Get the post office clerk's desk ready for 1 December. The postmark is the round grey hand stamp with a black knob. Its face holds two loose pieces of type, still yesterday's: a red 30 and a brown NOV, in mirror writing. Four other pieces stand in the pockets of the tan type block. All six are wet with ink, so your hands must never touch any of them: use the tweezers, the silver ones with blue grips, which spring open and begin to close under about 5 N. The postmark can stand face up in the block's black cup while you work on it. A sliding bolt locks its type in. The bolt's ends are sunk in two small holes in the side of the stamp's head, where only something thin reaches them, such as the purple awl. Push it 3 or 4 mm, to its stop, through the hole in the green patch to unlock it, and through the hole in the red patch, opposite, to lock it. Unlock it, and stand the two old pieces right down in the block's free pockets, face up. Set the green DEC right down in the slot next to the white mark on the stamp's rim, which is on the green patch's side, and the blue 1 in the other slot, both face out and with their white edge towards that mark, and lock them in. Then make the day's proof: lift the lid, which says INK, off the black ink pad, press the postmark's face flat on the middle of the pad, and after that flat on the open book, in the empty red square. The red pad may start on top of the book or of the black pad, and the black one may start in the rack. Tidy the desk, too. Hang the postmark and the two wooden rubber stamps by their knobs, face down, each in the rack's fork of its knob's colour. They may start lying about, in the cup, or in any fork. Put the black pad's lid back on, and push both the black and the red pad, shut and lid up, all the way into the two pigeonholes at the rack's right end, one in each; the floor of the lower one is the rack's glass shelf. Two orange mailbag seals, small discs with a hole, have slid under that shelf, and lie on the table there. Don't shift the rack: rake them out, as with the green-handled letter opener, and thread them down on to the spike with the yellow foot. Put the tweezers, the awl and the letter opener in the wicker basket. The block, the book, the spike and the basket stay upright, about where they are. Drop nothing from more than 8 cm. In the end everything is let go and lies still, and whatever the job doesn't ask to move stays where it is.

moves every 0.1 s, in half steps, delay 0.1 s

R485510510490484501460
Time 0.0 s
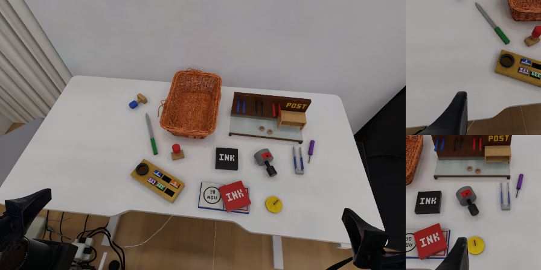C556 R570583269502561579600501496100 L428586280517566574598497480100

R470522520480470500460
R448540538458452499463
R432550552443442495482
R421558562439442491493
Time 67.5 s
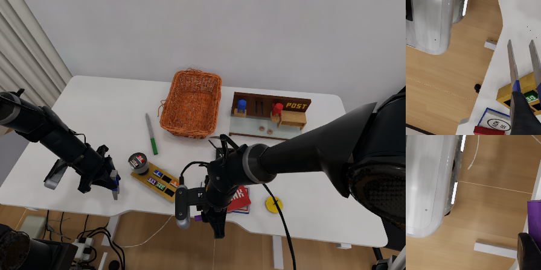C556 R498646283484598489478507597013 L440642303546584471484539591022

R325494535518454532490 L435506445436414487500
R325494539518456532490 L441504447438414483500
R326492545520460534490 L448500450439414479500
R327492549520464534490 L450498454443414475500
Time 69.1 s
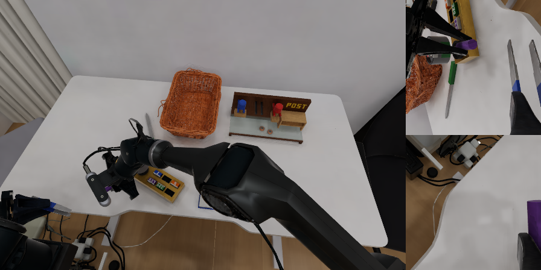C556 R435653305447585497440466572013 L401645289582548532462586467022

R487472506503500506490 L522488495498498486500
R489474505 L522488495498498486500
R489474505501502506490 L520490496499500488500
R491476505 L516492496499500492500
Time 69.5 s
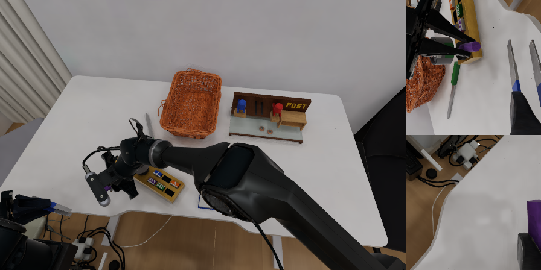C556 R435653305447585496440465572013 L402645289583545532465588467022

R491478505 L512494497
R493482505 L508496499
R496490502
R498496500
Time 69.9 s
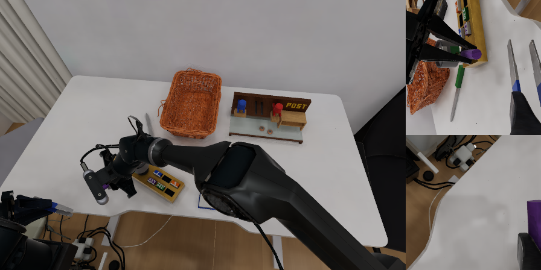C556 R434650306445584497441464572013 L403644289584543532467588466022

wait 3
R502502502
R504502502
R506504503
R509504505498502498490
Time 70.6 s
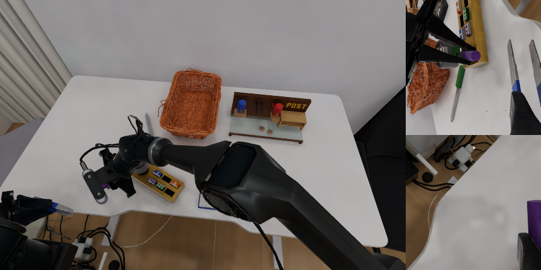C556 R433650306445583497441464573013 L404644289584543532467588466022

R511506505
R513508505496502496490
R511508505
R508506503
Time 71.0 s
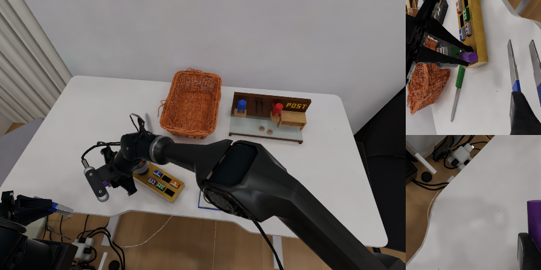C556 R434650307445583497442464573013 L404644289584543532467588466022

R506506501
R504504502
R504504502
R504506502
R504504502498500498490
R504504502
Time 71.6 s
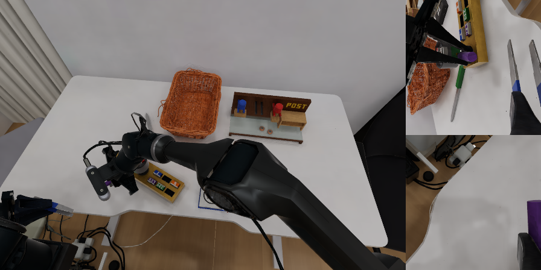C556 R435650308445584496442465573013 L404644289584543532467588466022

R506504503
R505504505
R507506507
R507506505
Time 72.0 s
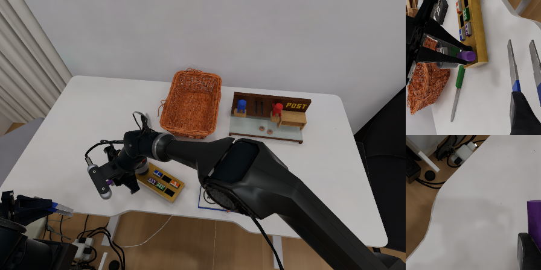C556 R436650309446584496442466574013 L404644289584543532467588466022

R507506505
R509506505
R510508503
R511508505
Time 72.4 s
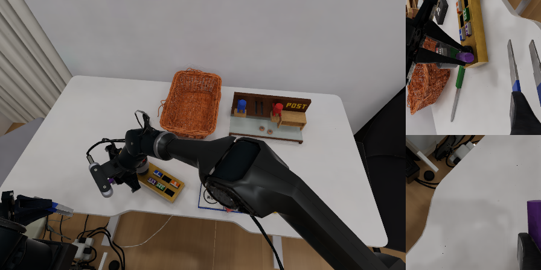C556 R436650309445584496442466574013 L404644289584543532467588466022

R510508503
R511508505
R511508505
R511506507
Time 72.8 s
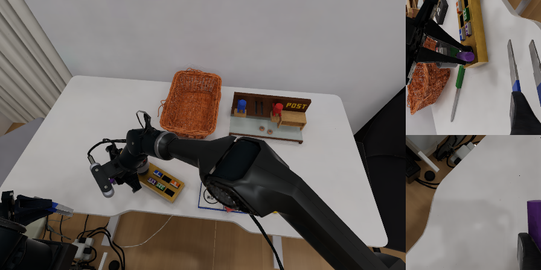C556 R437650309445583495442466574013 L404644289584543532467588466022

R511506505
R508506503
R508506503
R508506503
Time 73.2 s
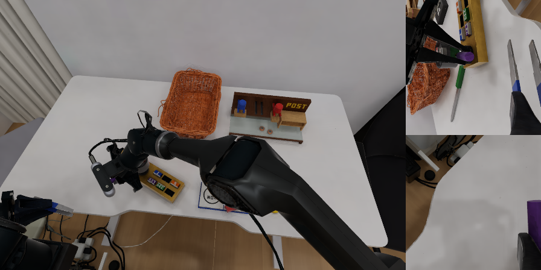C556 R437651310445584495442466574013 L404644289584543532467588466022

R506504503
R506504503
R504504504
R504504504
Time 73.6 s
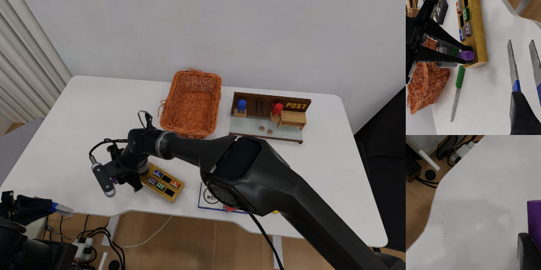C556 R437651310445584495441466573013 L404644289584543532467588466022

R504504504
R504504504
R504504504
R504504502
R504504502
R504502504
R502502502
R502502502
R502502504
R502502504
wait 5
R500500500
R498500498
R495500495
R491498491
R489498489
R486496486
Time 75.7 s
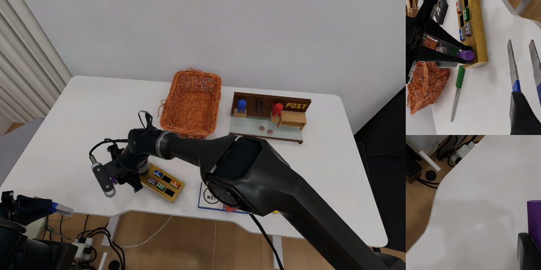C556 R437651310445584495442467574013 L404644289584543532467588466022

R482496482
R479494478
R475492475
R470492471500494502490
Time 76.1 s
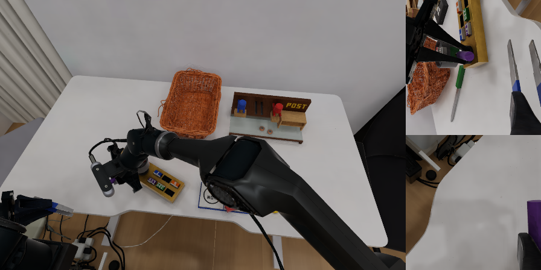C556 R437651310446584496443467576013 L404644289584543532467588466022

R468490466500494502490
R466488464502492502490
R467488464502492502490
R470488465502492502490
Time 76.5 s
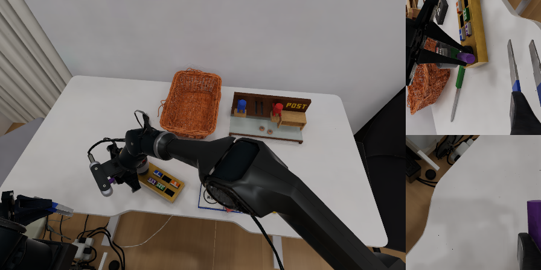C556 R437651310447585497444468576013 L404644289584543532467588466022

R472488465502492504490
R472486465500492504490
R472486465500490504490
R472488465500490504490
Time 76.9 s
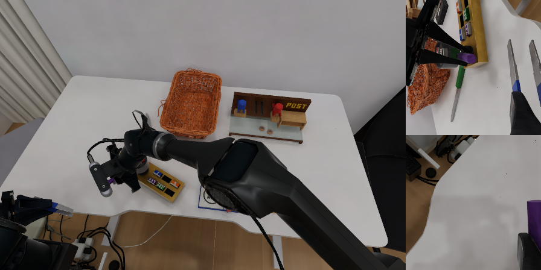C556 R436651310447585497444468576013 L404644289584543532467588466022

R474488469500492504490
R481490478500494504490
R489492489
R494494501
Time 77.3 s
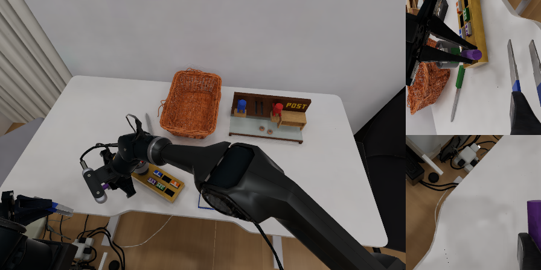C556 R434651305447584495441468574013 L404644289584543532467588466022

R498494504
R500498504
hold
hold
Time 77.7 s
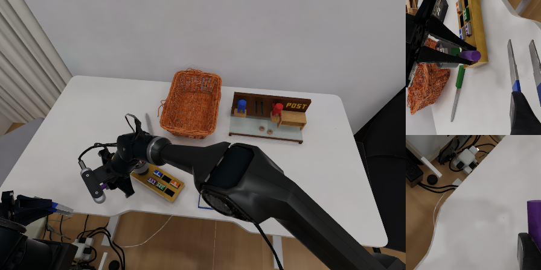C556 R433650305446584495441467574013 L404644289584543532467588466022

R503478506500502502490 L502500502507516505500
R503454510500504504490 L506498503513532511500
R515424520496510504490 L513496505525558521500
R525402527493516507490 L511494507532576528500
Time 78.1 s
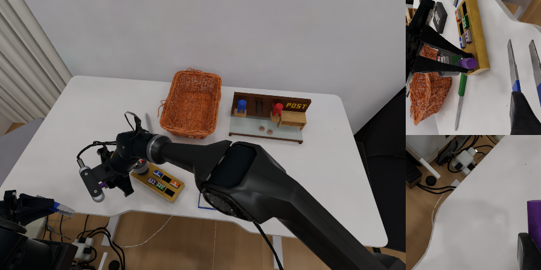C556 R433644306444583495442465574013 L406643289587545522460589476022

R543378541487526508490 L509494511538586530500
R559362553483534508490 L507496511540588528500
R578360565477544509490 L508496513541590525500
R589362570471550509490 L506496513543590523500
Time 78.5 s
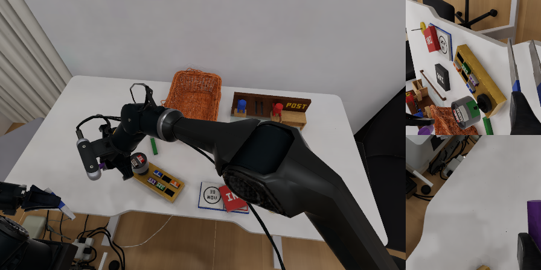C556 R439625312441580497453468583013 L410641291584553494448584513022

R611392573460558505490 L506494515545592519500
R626416578450564502490 L504494520544592515500
R642468574437570497490 L505492522544592511500
R649510569429574492490 L505492524543592509500
